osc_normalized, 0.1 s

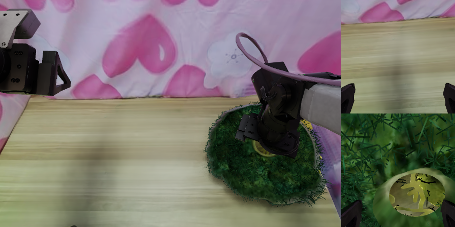R 284 -198 94, 9 -12 -99, -36 -93 8, 80. L 270 272 324, 47 -1 -88, 1 -100 1, 90. Camera 55 5 578, 54 8 -84, 9 -100 -4

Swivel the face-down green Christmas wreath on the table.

[0.002, 0.002, 0.000, -0.002, 0.000, -0.031, -0.88, 0.000, 0.000, 0.000, 0.000, 0.000, 0.000, -1.00]
